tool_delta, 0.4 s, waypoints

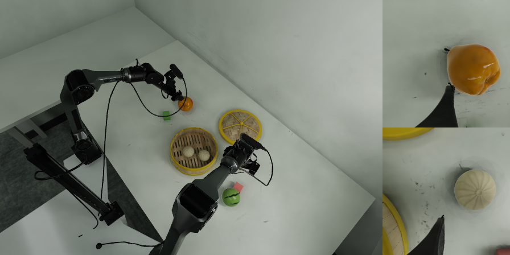R 208 884 405, 18 96 23, 78 0 -63, 90. L -66 827 744, 46 84 29, 52 1 -86, 77. Camera 977, 0 84 55, 100 0 0

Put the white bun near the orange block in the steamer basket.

R507494583500500500488 L500500500500500500501
